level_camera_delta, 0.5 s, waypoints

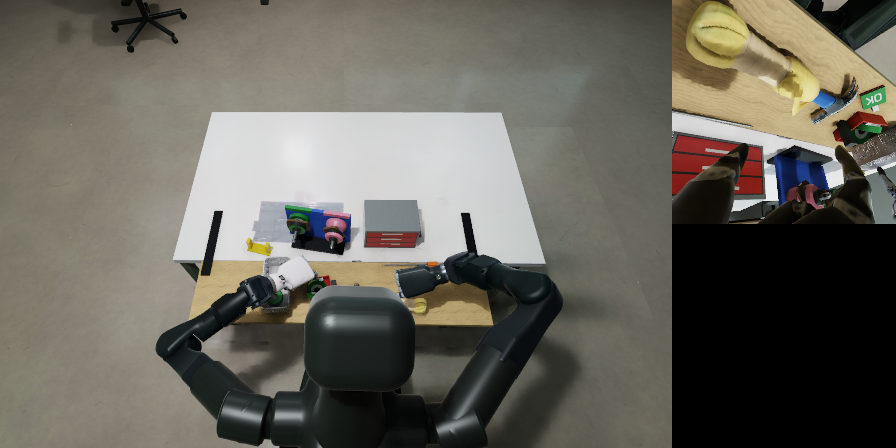R 180 1140 484, -40 83 39, -82 -13 -56, 76, tips 8 77 177, 7 169 187, -5 90 119, -23 94 124, -42 95 121. L -111 1156 514, 1 96 27, 87 -15 48, 40, tips -14 106 165, -14 169 173, 1 110 113, 22 112 112, 38 116 113. Camera 1257, -1 85 53, 100 1 0

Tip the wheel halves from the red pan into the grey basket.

R522486518478536506494t500500500i500498500l500500500 L571525514523529519498t500500500i500499500l500500500
